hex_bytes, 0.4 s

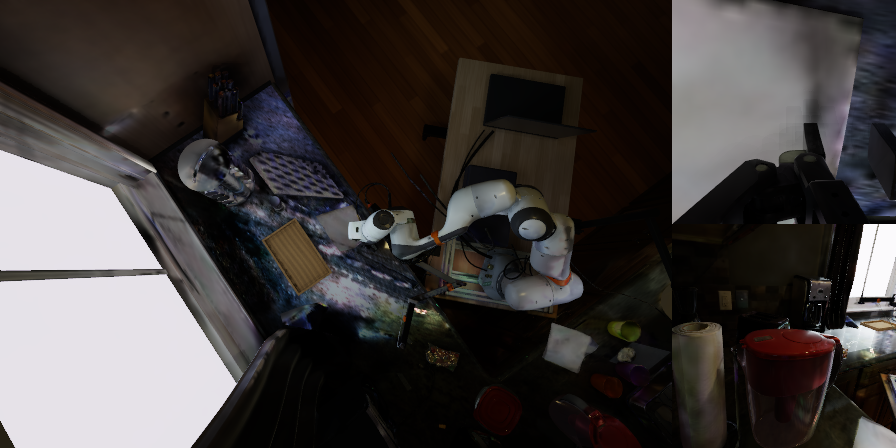R 102 1469 105, -15 98 -13, 68 1 -74, 30. Camera 1492, 0 99 12, 100 0 0

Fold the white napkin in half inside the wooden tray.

80080080080880F818A7D
